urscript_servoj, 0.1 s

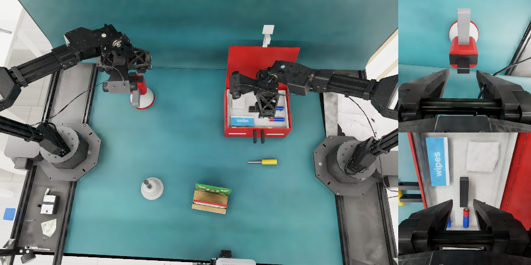R joints -31 2 25 1 61 -33, 172 -171 117, 0 3 -100, 100 4 0, 33. L joints 42 -11 23 6 75 124, 224 252 196, 12 2 -99, -11 99 1, 40. Camera -254 9 988, 34 2 -94, 5 -100 0
servoj([-0.5480, 0.0413, 0.4338, 0.0168, 1.0691, -0.5779]) # right
rq_move(122) # right
servoj([0.7299, -0.1916, 0.3988, 0.1066, 1.3011, 2.1697]) # left
rq_move(96) # left

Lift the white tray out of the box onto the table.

servoj([-0.5457, 0.0862, 0.4651, 0.0180, 0.9917, -0.5749]) # right
rq_move(120) # right
rq_move(94) # left
